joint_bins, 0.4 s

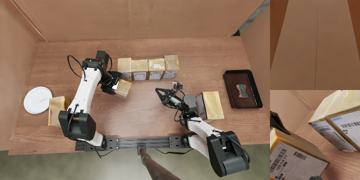R joints 12 73 9 54 -41 40, 281 -81 172, 63 77 -9, 50 -49 -71, 0. L joints -9 100 88 -79 22 -74, 306 138 176, -5 -39 -92, 91 -40 12, 79. Camera 34 43 908, 32 0 -95, -3 -100 -1

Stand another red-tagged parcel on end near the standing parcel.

128 128 128 128 128 128 0 116 144 126 148 142 92 185
